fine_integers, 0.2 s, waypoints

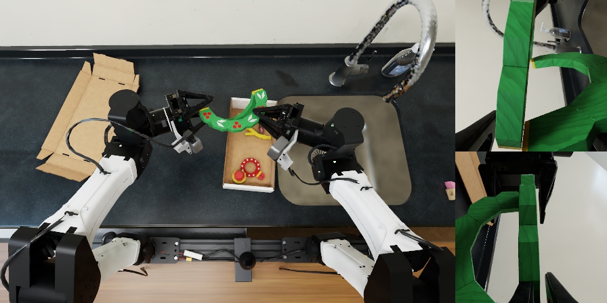R 321 -66 255, 37 93 -2, 14 -3 99, 11. L 350 53 240, 37 -92 -11, -16 6 -99, 65. Camera 90 1 780, 26 1 -96, 0 -100 -1
32137,-6620,25493,5535,20637,20745,1118,34984,5265,23958,-5506,21573,-19690,6521

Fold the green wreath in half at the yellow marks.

32452,-6627,25624,5717,20501,20676,0,33001,4383,25346,-5419,21387,-19770,6578
